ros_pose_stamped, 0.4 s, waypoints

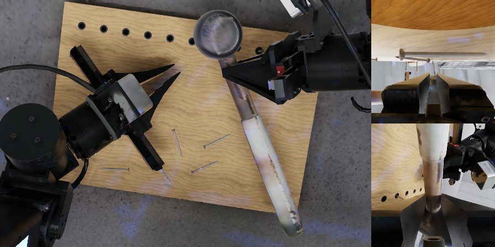R 402 -24 100, -6 90 -44, -18 42 89, 20. L 398 55 51, 51 -78 -38, 83 55 -2, 9. Camera 428 4 708, -14 5 -99, -2 -100 -5
right_pose: {position: {x: 0.4020, y: -0.0244, z: 0.0999}, orientation: {x: -0.092, y: 0.843, z: 0.530, w: 0.021}}
right_gripper: {position: 0.0200}
left_pose: {position: {x: 0.3977, y: 0.0555, z: 0.0506}, orientation: {x: 0.389, y: 0.733, z: -0.270, w: 0.489}}
left_gripper: {position: 0.0095}

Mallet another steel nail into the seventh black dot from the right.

right_pose: {position: {x: 0.3996, y: -0.0282, z: 0.0879}, orientation: {x: -0.084, y: 0.857, z: 0.509, w: 0.013}}
right_gripper: {position: 0.0000}
left_pose: {position: {x: 0.3975, y: 0.0536, z: 0.0569}, orientation: {x: 0.395, y: 0.724, z: -0.274, w: 0.495}}
left_gripper: {position: 0.0087}
